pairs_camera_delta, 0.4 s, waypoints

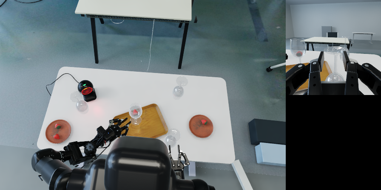R 161 270 1095, -5 -95 32, 100 -4 2, 43. L -90 154 1238, 70 -50 51, 69 65 -31, 28. Camera 1293, 2 -45 -89

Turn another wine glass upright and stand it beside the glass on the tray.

R: position x=+4 y=+12 z=+26 rotation rx=-0.9 ry=+0.8 rz=+3.4 grip=-1 | L: position x=+0 y=-2 z=+0 rotation rx=+0.0 ry=+0.0 rz=+0.0 grip=+1
